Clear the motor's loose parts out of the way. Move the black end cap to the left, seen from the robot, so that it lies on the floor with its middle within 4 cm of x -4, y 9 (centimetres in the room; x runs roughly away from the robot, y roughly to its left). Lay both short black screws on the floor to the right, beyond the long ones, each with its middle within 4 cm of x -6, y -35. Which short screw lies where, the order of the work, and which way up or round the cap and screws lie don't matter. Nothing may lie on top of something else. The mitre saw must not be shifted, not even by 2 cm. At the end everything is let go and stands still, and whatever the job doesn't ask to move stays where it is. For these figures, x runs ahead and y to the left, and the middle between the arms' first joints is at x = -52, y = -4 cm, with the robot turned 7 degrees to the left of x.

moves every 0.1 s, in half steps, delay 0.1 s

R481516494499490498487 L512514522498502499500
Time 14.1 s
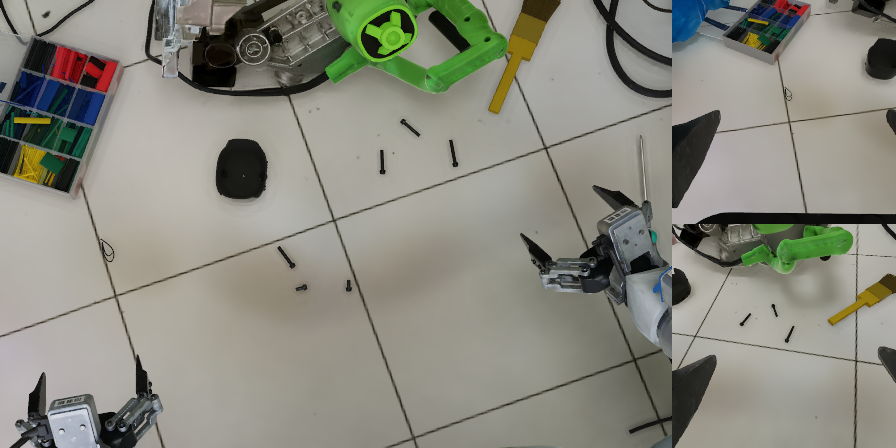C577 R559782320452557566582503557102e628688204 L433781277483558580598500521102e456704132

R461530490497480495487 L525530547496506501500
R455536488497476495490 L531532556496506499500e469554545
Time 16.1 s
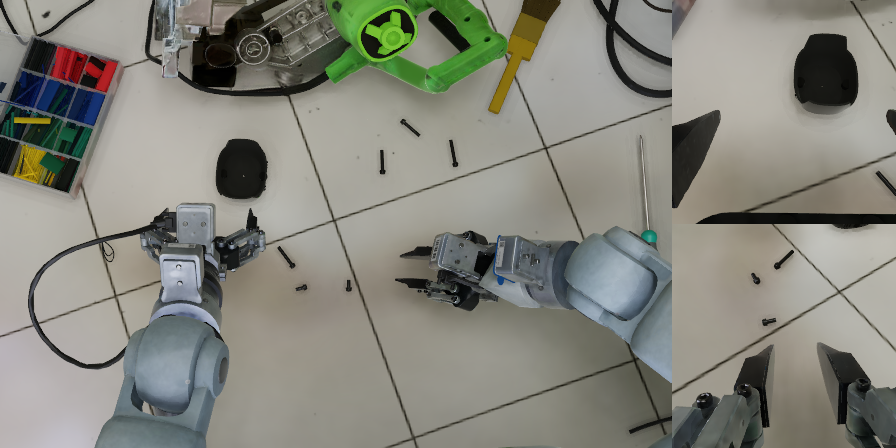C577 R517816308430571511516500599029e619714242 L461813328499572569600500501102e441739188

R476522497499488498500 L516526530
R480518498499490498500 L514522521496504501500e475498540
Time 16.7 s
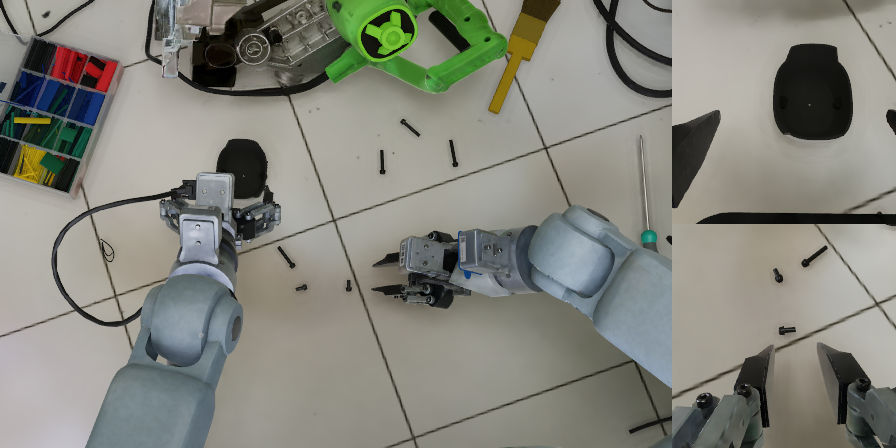C577 R510823306432573500502502600029e613719249 L465820337502574567600500497102e438739201

R490512497498494499500 L509512513e479496527
R492510498499494498500 L510512509498502499500e473494527
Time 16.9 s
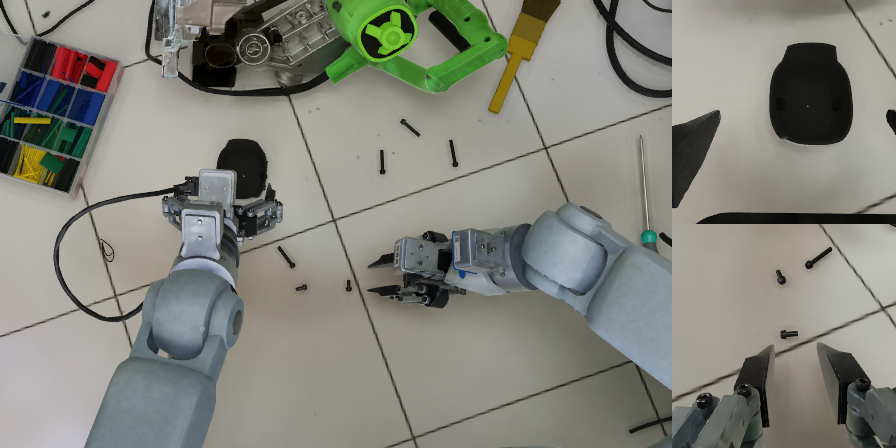C577 R509824306432573499500502600029e612720250 L466821338503575567600499497102e437739204

R492510500 L505510510
R491510495500496500500 L505510510
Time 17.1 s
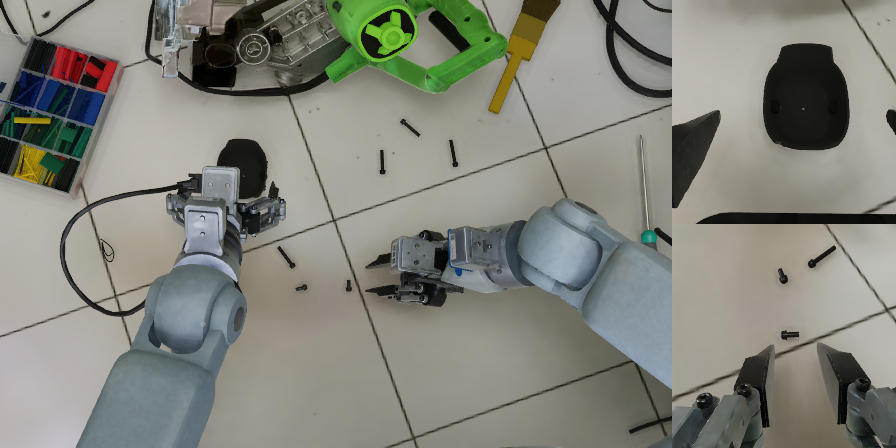C577 R508825306432573497498502600029e611721251 L467822339503575566600499496102e435739206

R493510496498494499500 L506510508498502501500
R496506499 L505506504e484496518
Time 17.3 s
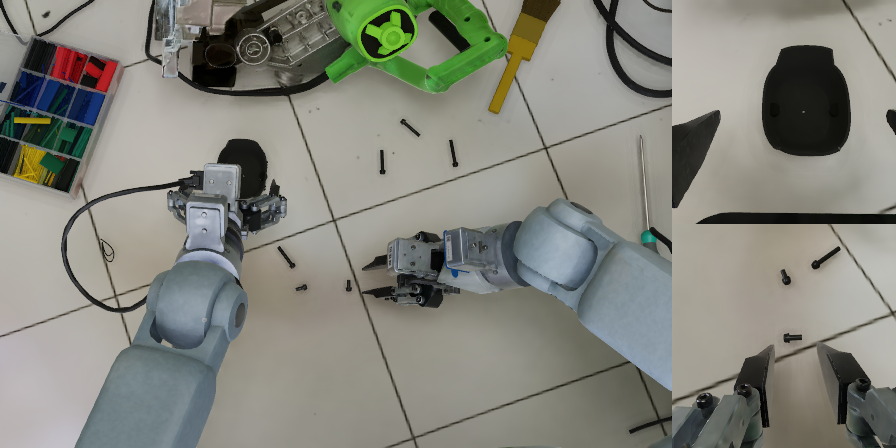C577 R507826305432573496497502600029e610722251 L467823340503575566600500496102e435739208

L503502503e484496512
hold
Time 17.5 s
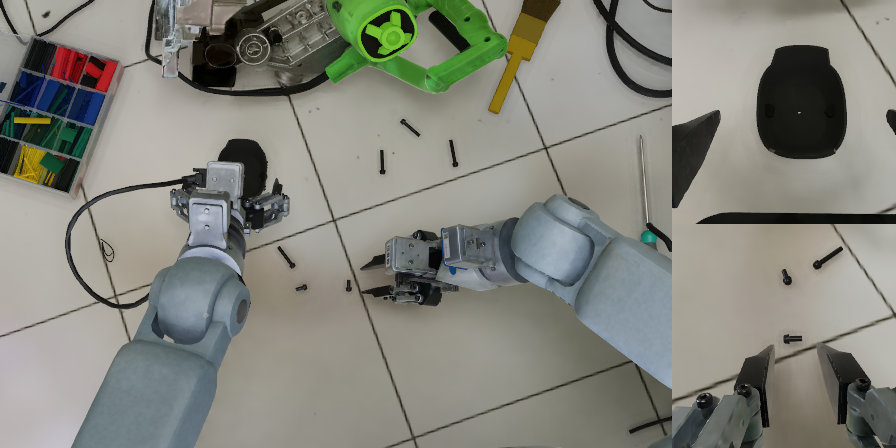C577 R507826306432574495496503600029e609722252 L468823340503576565600499496102e434738209

R499502498
R501502498
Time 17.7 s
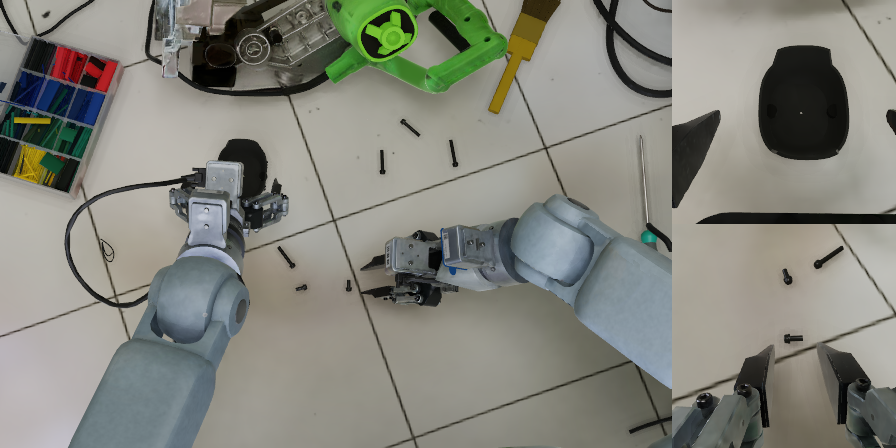C577 R507826305433574495496503600029e609722252 L467824340503576565600500495102e433738210

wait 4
R479520500 L505528512
R460540500 L508552523
R467530498 L504546514
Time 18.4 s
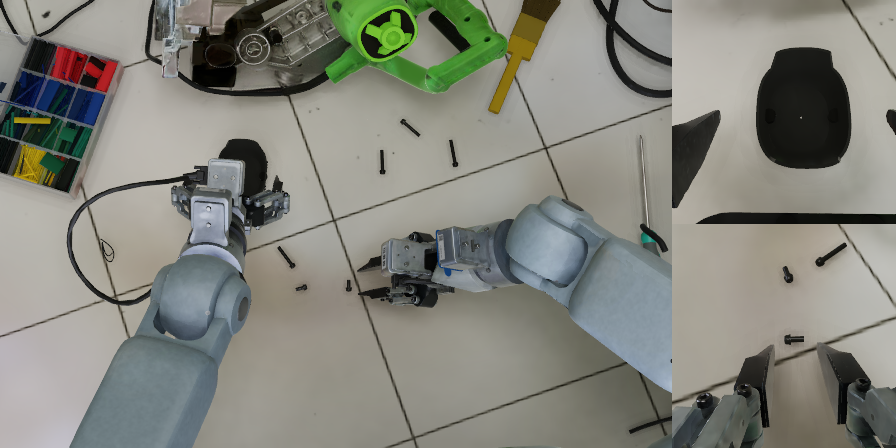C577 R504829305433574495495503600029e607724252 L468826342503575566600500495102e434738212

R491520501 L498530501498500499485
R503518505 L498518499500500500485e485494516
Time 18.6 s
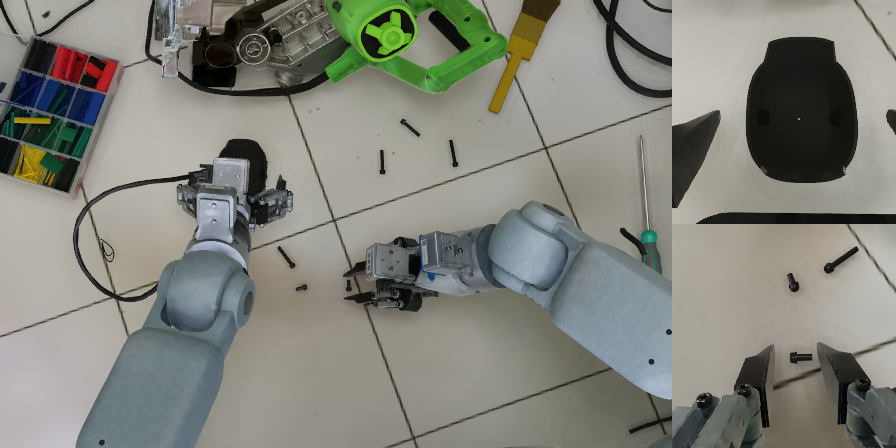C577 R502832305433574495495503600029e603726253 L468831344503575566600500495098e435738215

R499512502502502499470 L502512499500500500460e486494512
R500504500502502499470 L498504499499502502467
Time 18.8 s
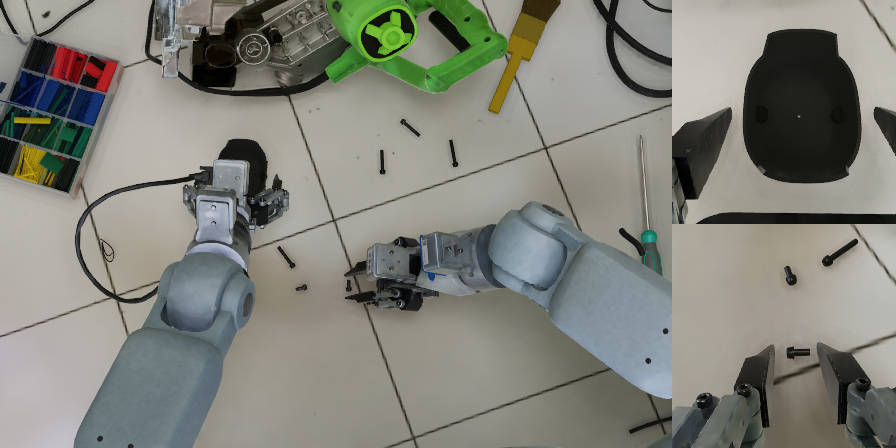C577 R502833305432574495496502600024e603726253 L469832344504575566600499495084e435738216

R501502496498500499481 L498502499500500500478
R503502497498500499487 L498502499500500500490
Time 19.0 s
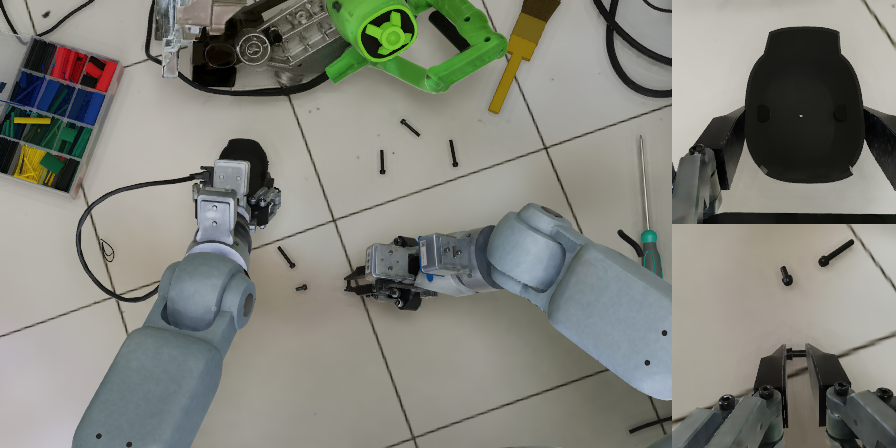C577 R501833305433574496496502600014e603726253 L469832344504575566600500495067e434738216

R502502499500500500487 L501500498500500500490
R502502499500500500487 L501500498500500500490
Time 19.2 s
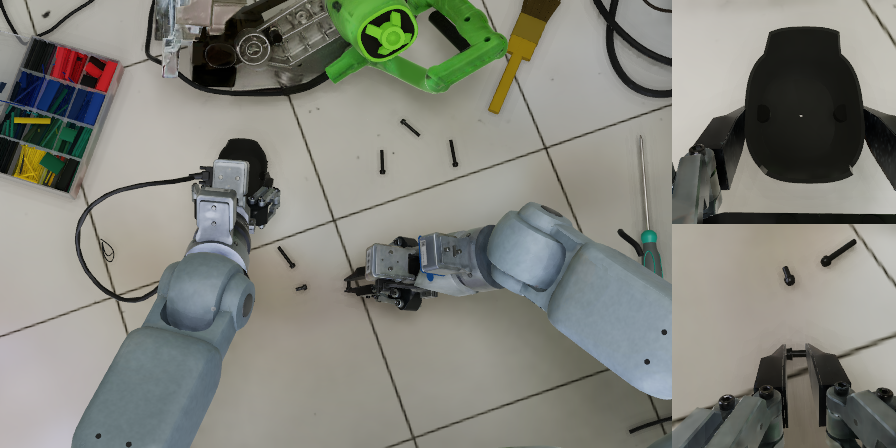C577 R501833305432574496496502600014e603726253 L468832344504575566600500495067e434737216

R515458511 L488468492
R528414523 L477434485
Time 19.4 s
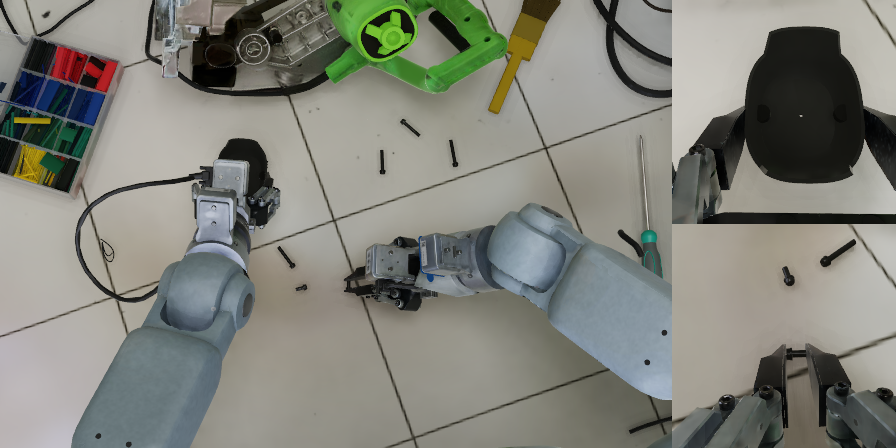C577 R502832305433574495496503600014e604725253 L468832343504576565600500495067e433737215

R517426526 L483444495
R498466512 L499472504
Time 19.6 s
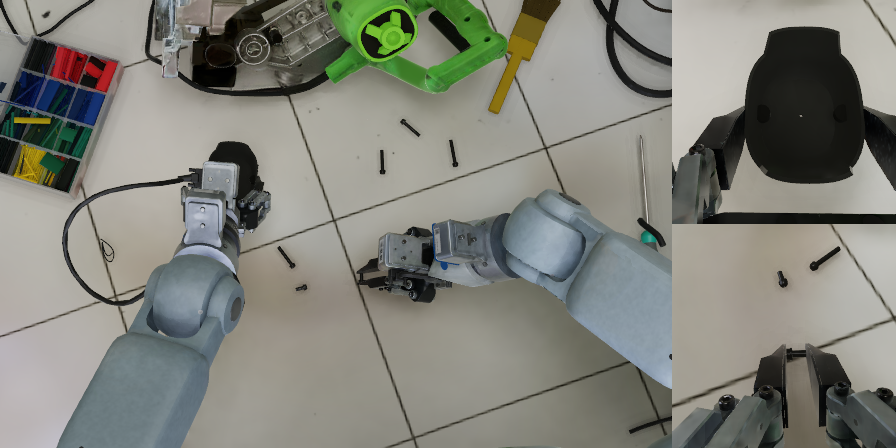C577 R506825308433574495496503600014e608723253 L465826341503576565600500495067e430737212

R495494494 L504496501
R496496499
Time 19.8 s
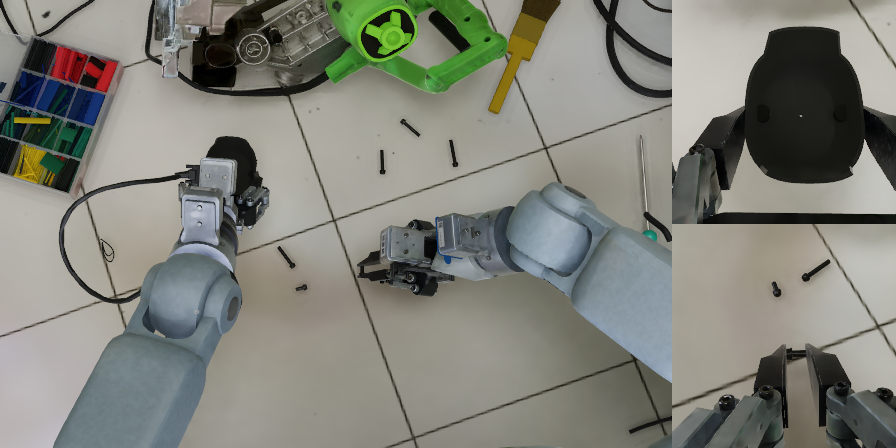C577 R506823308433574496496502600014e609722253 L465824341504575566600500495067e430737212

R496496501
R498496501
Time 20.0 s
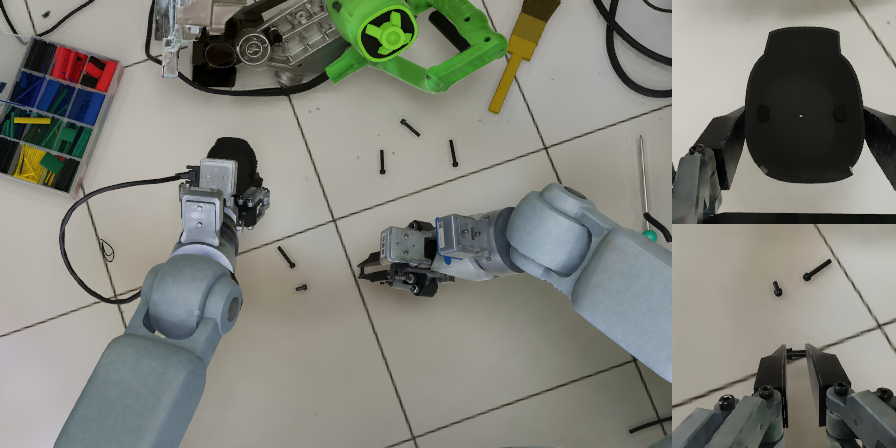C577 R505823308433574495496502600014e609722253 L466824342504575566600500495067e430737212

R498496501
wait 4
R524502518499504496490 L491500495
R550504536499506491490 L485502489
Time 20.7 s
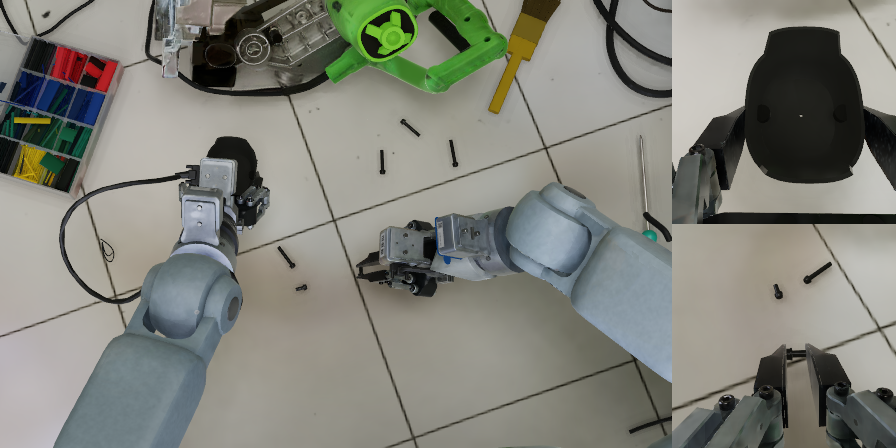C577 R506822308433574495496503600014e610721253 L465824342504575566600500495067e429737211

R557504545501508490490 L481504488
R559504545501508490490 L483504486
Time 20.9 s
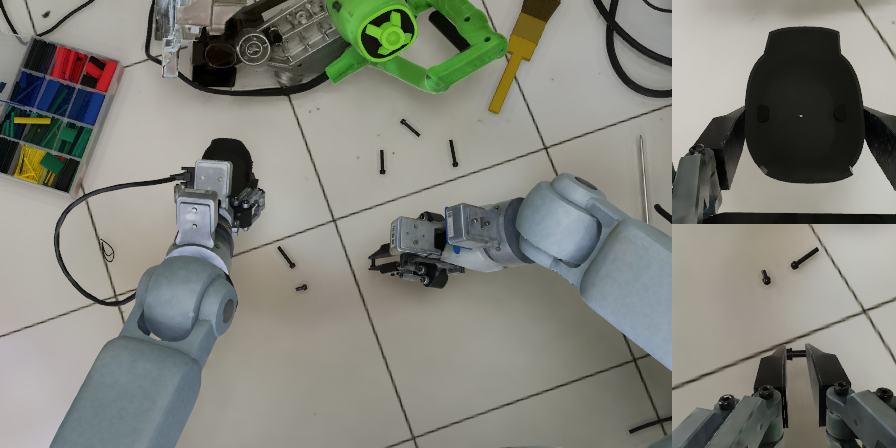C577 R512822313436577497499503600014e611720254 L463824340503575566600500495067e428736210

R560506543499508489490 L483502488e473490498
R560506543499508489490 L483504488e471490499
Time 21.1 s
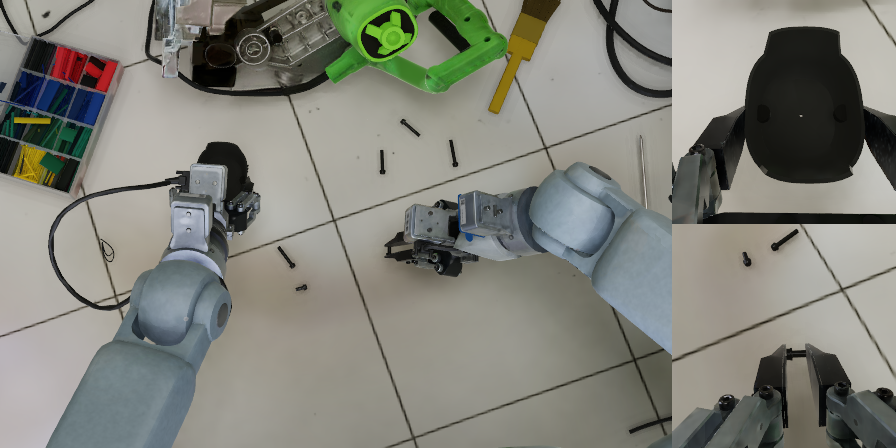C577 R516823316438578498501503600014e612719255 L462824340504575566600499495067e427736210

R558504543499508491490 L483504488
R562506544499508491490 L486502490
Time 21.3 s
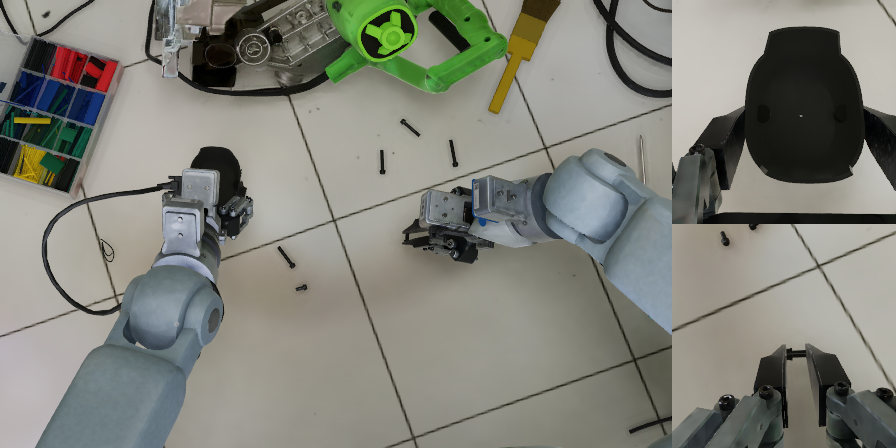C577 R523823321440580499504504600014e613717257 L460825338503575566600500496067e424735209

R560506543499508489490 L485502489
R558506543499508489490 L485504487
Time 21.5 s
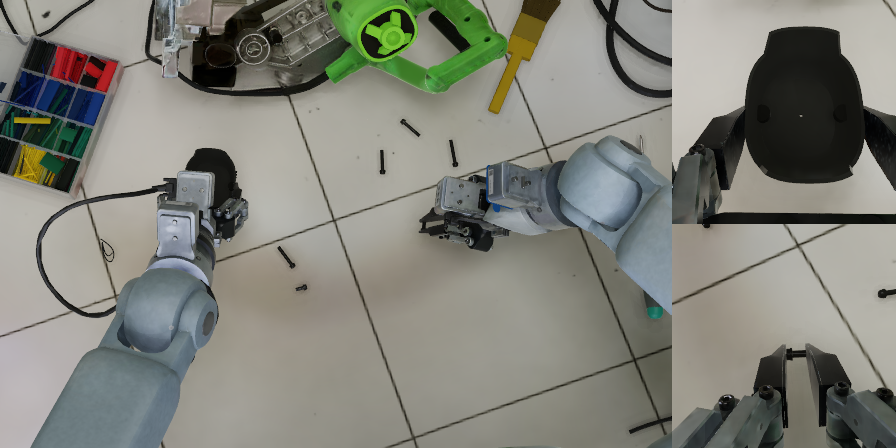C577 R527823324443582500506504600014e614717258 L458825338503575566600500495067e423735209

R559504545499508489490 L483504486
R560504543499508489490 L483506488
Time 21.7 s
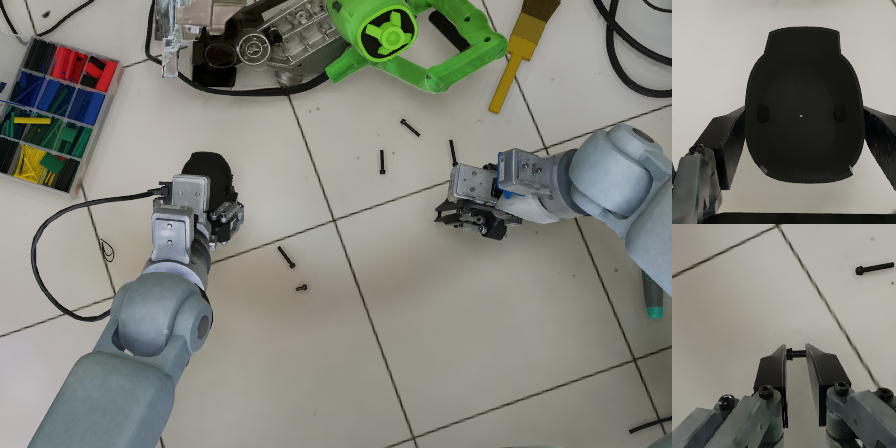C577 R532824328445584501508504600014e614716259 L457825336503575566600500495067e422734208

R560504543499508489490 L483506488
R562506544499508489490 L483508488
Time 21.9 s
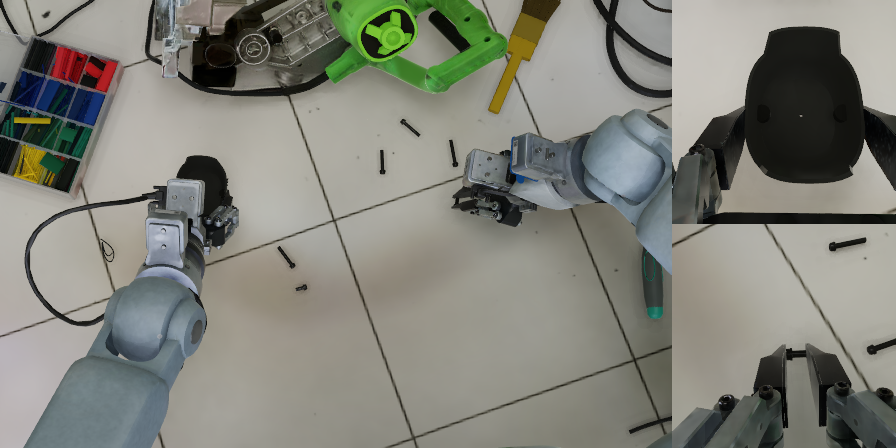C577 R539824333449586503512504599014e615714261 L455826335503575566600500495067e421734206

R560506543499508491490 L483508486e482492497
R562506544499508489490 L483510486e482492499
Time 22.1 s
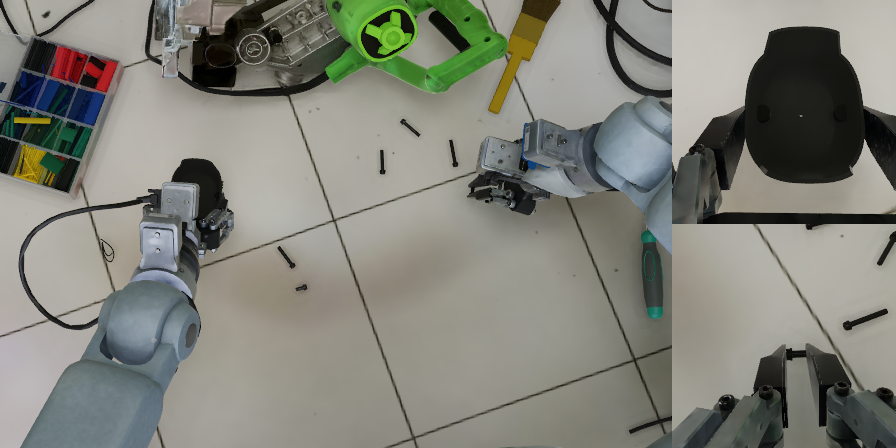C577 R543824336451587503514504599014e615714263 L454826334504575566600499495067e420733206

R564508545499508489490 L483512488
R560508543499508489490 L486512491
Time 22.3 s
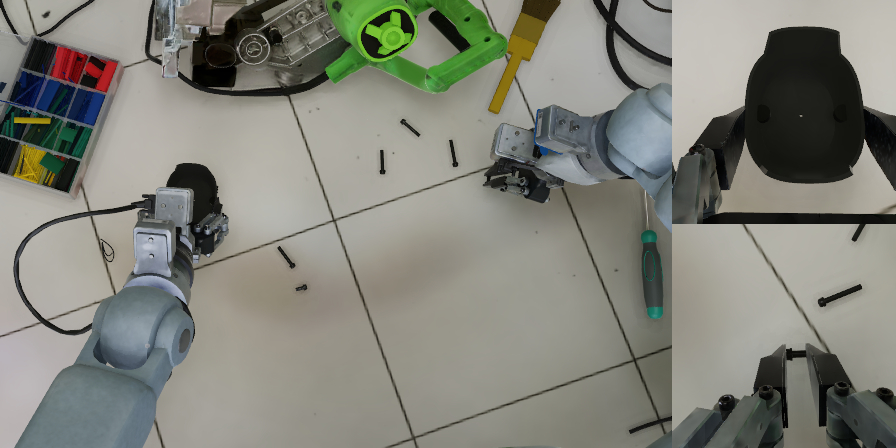C577 R549824340454589504516504599014e615713264 L452827333503575566600499495067e418732205

R555528538499508489490 L488518490
R550546534500508487490 L490524491
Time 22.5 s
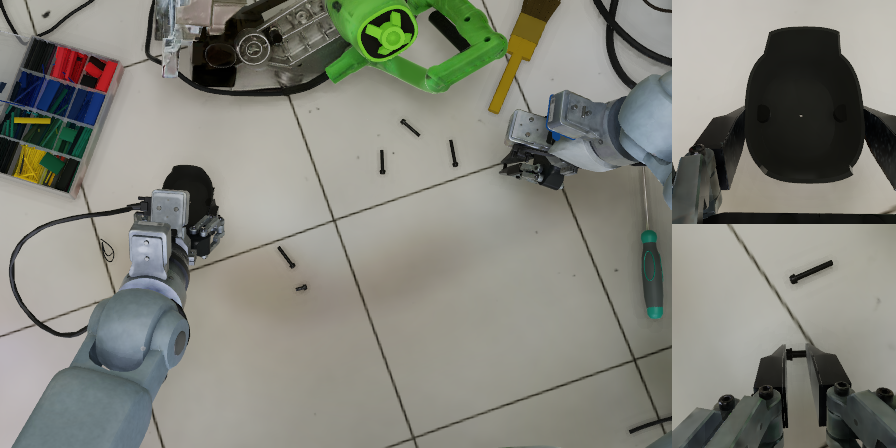C577 R554825345457590505519503598014e614713267 L451828333503575566600499495067e418732205

R537546522497508489490 L492524491
R518530510497504495490 L495520494
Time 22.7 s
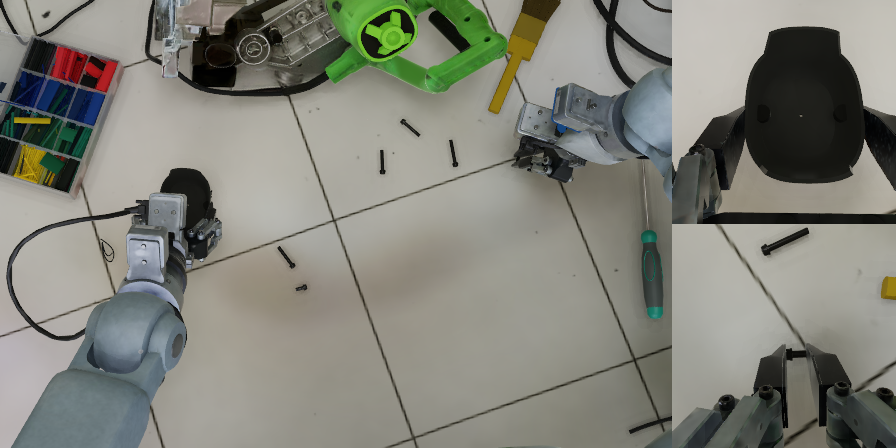C577 R559830348461592506522503598014e612714269 L450830332503575566600499496067e418732205

R508518502 L501514498
R505512497500500500516 L502508499500500500536
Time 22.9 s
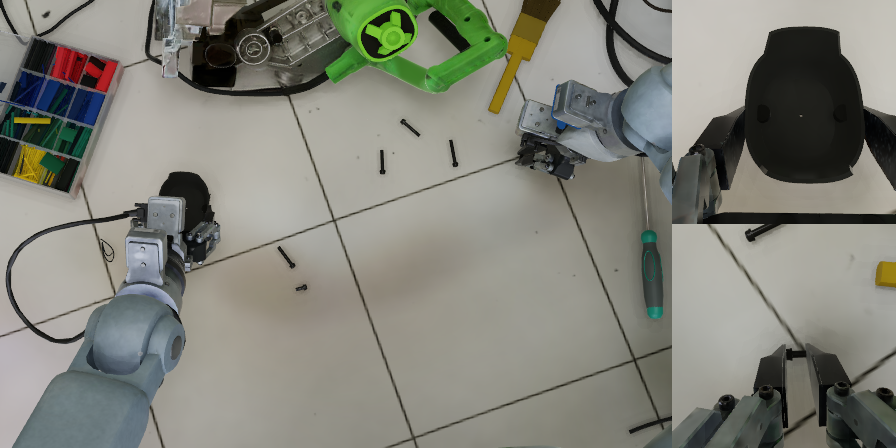C577 R560832349462592506523503597014e610715270 L450831332503575566600499496067e418732205

R502506499500500500516 L502504499500500500536
R502496499501500498513 L501494498499502502528
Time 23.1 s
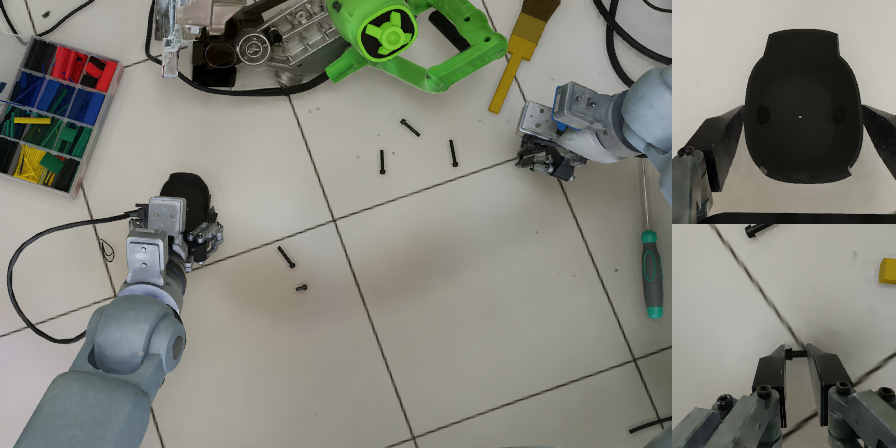C577 R560833349462592506523503597020e610715270 L450832332503575566600499496083e418732206

R502488499 L499488498499502502509
R508468494 L492456485
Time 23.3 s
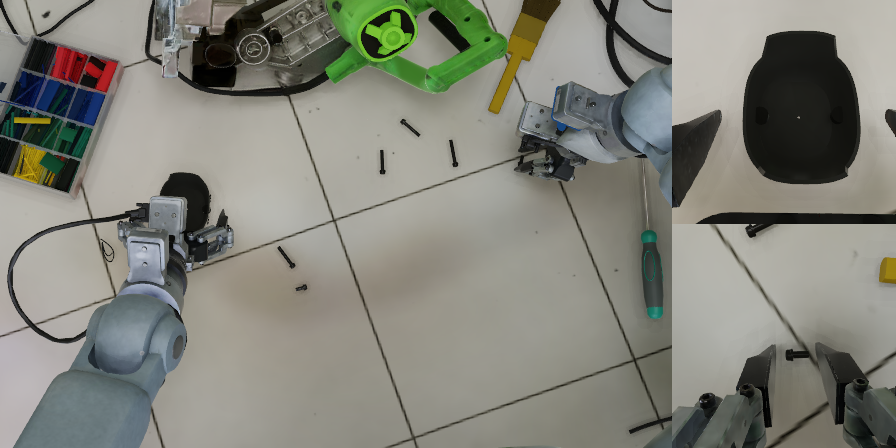C577 R560832349462592506523503597028e610715270 L450831332503575566600500495101e418732205

R514452490 L484430472
R520440481 L476412457
